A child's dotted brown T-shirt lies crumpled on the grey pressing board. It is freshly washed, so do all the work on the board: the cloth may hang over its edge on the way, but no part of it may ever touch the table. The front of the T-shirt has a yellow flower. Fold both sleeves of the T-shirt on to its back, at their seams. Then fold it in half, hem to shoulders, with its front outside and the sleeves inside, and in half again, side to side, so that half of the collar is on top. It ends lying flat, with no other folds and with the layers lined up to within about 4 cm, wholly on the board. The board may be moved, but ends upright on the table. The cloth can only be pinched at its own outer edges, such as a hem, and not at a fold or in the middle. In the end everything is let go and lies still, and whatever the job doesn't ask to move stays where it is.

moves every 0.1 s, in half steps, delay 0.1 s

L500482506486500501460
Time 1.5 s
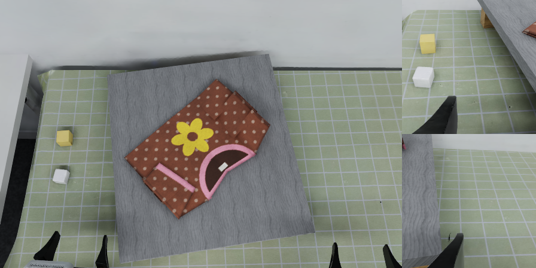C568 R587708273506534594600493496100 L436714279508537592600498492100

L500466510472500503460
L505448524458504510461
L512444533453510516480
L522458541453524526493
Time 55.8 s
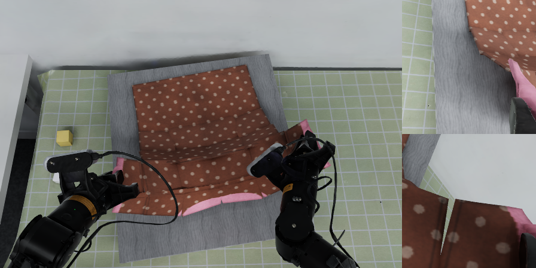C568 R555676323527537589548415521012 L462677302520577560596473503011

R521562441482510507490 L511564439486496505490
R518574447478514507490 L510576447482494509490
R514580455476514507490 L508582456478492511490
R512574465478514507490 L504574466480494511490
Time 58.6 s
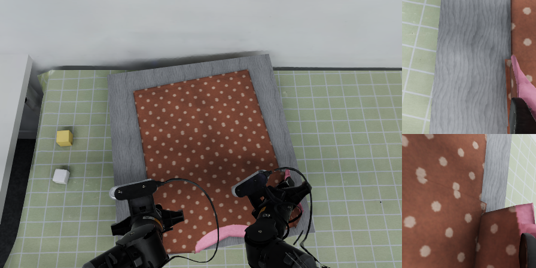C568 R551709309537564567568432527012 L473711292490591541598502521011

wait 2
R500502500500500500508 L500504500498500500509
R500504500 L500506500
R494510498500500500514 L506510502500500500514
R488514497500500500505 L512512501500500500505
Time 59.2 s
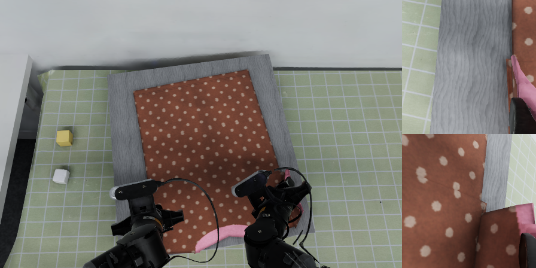C568 R551710309537564567568432527015 L473711292489591541598502521015

R476520493500500500506 L526518505500500500506
R466522494 L536522508
R464518494500502502514 L541520510500502496514
R470516493500502502511 L543514512502502494511
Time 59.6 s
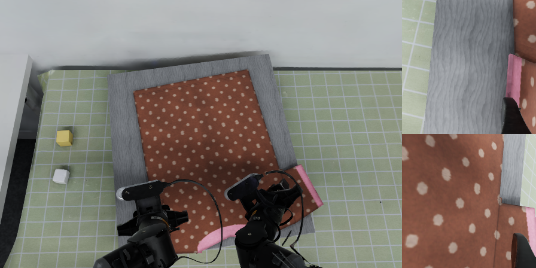C568 R547713308537564567567432528026 L475715292486591539597506522026

R484508495502502502515 L535508510502502494515
R494504496502502500510 L526502507502502492510
R500500498502502500505 L520498505502502492505
L516496505502502494500
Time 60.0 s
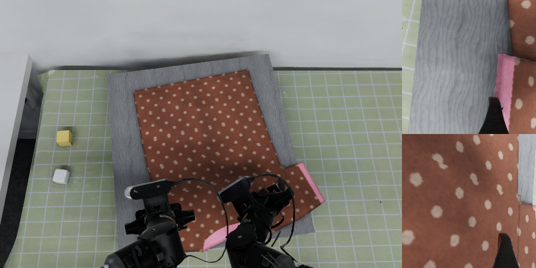C568 R544715307537564567567432528043 L478717293486591539597506521044

L516496503502502494500
L516496503502502494500
R498490496 L514486499502502494500
R494478492 L510474496
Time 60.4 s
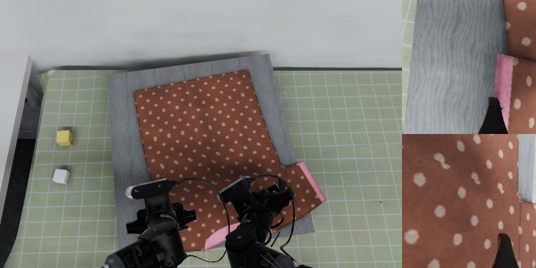C568 R544715307538564567568431527043 L479716293487591540598504521044

R489460482494496508500 L508454490
R487446477491490514500 L503436482
R515460477485498513500 L512448501492512504500
R541484482482508509500 L523470527484524507500
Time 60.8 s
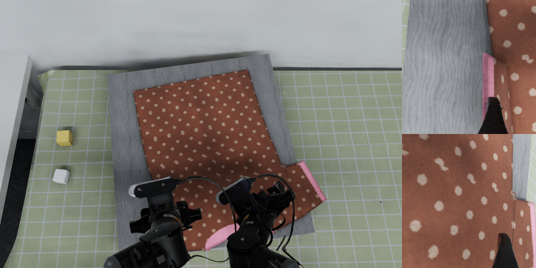C568 R542709304534567566570435530043 L483710293491591541598501519044

R569500479474516511500 L539488560476542511500
R587502476471520515500 L548502586473554513500
R587498470469516523500 L547506604474566509500
R575496468469512531500 L543510614478570505500
